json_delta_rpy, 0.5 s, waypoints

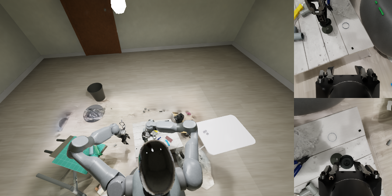R 437 54 80, -1 24 -97, 24 94 24, 39. L 415 226 92, -8 -33 -94, -97 23 0, 57. Camera -51 26 1340, 65 -3 -76, -9 -100 -3

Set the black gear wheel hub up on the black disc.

{"right": {"position": {"x": 6.1, "y": -10.4, "z": -30.2}, "rotation": {"roll": -10.2, "pitch": -0.2, "yaw": 0.4}, "grip": 0.28}, "left": {"position": {"x": 1.1, "y": 1.8, "z": -10.3}, "rotation": {"roll": 12.1, "pitch": -3.0, "yaw": -4.7}, "grip": 0.60}}
